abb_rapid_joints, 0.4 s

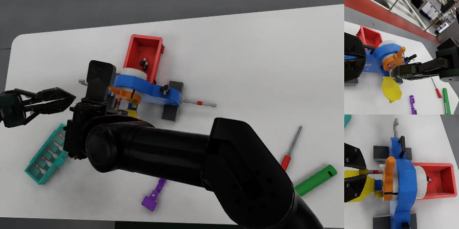R joints -85 -10 104 -88 -152 -9 -63, 496 106 112, 37 14 -92, -16 -97 -21, 11. L joints -64 56 -93 -55 34 -52 -37, 528 220 145, 32 -85 -42, -83 -3 -56, 0. Camera 308 -204 862, 23 20 -95, 5 -98 -20
T_ROB_R: MoveAbsJ [-85.0,-9.9,103.7,-88.0,-152.2,-9.0,-62.9], vmax, fine, tool0;
T_ROB_R: g_MoveTo 11.3;
T_ROB_L: MoveAbsJ [-63.6,55.6,-93.3,-54.6,34.0,-52.3,-37.0], vmax, fine, tool0;
T_ROB_L: g_MoveTo 0.0;

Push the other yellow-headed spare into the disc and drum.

T_ROB_R: MoveAbsJ [-84.3,-9.6,102.3,-84.3,-151.9,-5.9,-62.6], vmax, fine, tool0;
T_ROB_R: g_MoveTo 0.0;
